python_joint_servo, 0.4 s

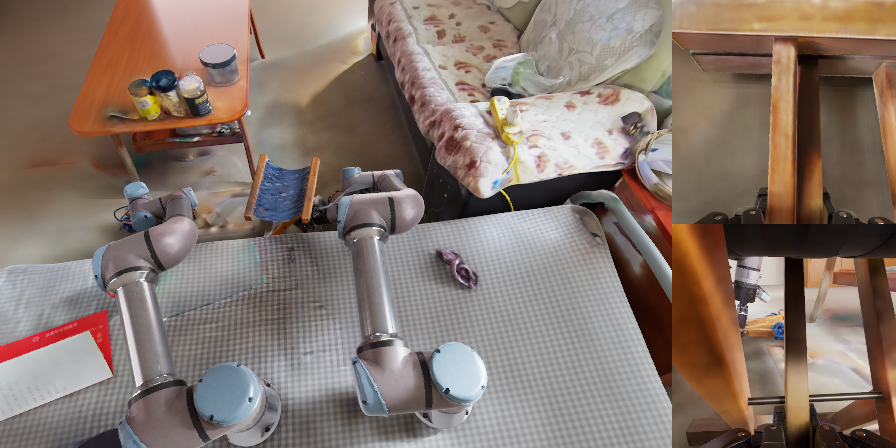R joints 91 -2 38 20 26 -52, 717 148 158, 23 90 -38, 97 -26 -1, 19. L joints 112 -1 33 -111 -84 24, 684 675 53, -21 1 -98, 4 100 0, 41. Camera -188 5 1401, 57 -2 -82, -8 -100 -3
right.servo_j([1.582, -0.027, 0.666, 0.343, 0.462, -0.912])
right.gripper.move(0.019)
left.servo_j([1.953, -0.015, 0.585, -1.934, -1.475, 0.420])
left.gripper.move(0.041)

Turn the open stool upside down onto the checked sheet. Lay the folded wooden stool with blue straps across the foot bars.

right.servo_j([1.580, -0.043, 0.690, 0.303, 0.460, -0.923])
right.gripper.move(0.000)
left.servo_j([1.952, -0.028, 0.587, -1.928, -1.475, 0.418])
left.gripper.move(0.000)
